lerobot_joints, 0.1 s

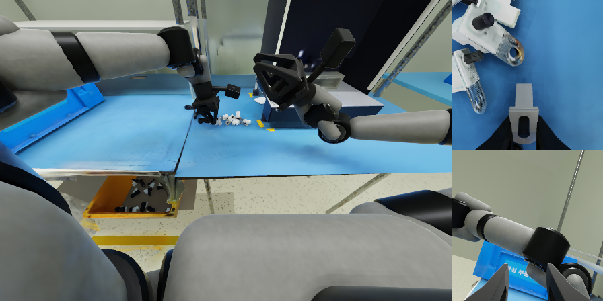R joints 34 126 57 -146 113 -60 -40, 366 -7 222, -6 87 49, 95 -10 30, 26. L joints -80 53 -63 -110 16 38 -77, 480 102 18, -3 -21 -98, -99 13 0, 15. Torso joints 320. Base. Camera 62 60 296, 69 -1 -72, 0 -100 0
{"right_j1.pos": 34.5, "right_j2.pos": 126.0, "right_j3.pos": 57.3, "right_j4.pos": -145.9, "right_j5.pos": 113.0, "right_j6.pos": -59.8, "right_j7.pos": -39.5, "right_grip.pos": 29, "left_j1.pos": -80.1, "left_j2.pos": 52.6, "left_j3.pos": -63.3, "left_j4.pos": -109.9, "left_j5.pos": 15.6, "left_j6.pos": 38.3, "left_j7.pos": -76.9, "left_grip.pos": 17, "t1.pos": 320.0, "forward.pos": 0.0, "left.pos": 0.0, "turn_left.pos": 0.0}

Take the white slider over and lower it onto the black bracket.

{"right_j1.pos": 34.5, "right_j2.pos": 126.0, "right_j3.pos": 57.3, "right_j4.pos": -145.9, "right_j5.pos": 113.0, "right_j6.pos": -59.8, "right_j7.pos": -39.5, "right_grip.pos": 28, "left_j1.pos": -80.4, "left_j2.pos": 52.6, "left_j3.pos": -63.2, "left_j4.pos": -109.9, "left_j5.pos": 15.6, "left_j6.pos": 38.3, "left_j7.pos": -77.6, "left_grip.pos": 0, "t1.pos": 320.0, "forward.pos": -0.2, "left.pos": 0.0, "turn_left.pos": 0.0}
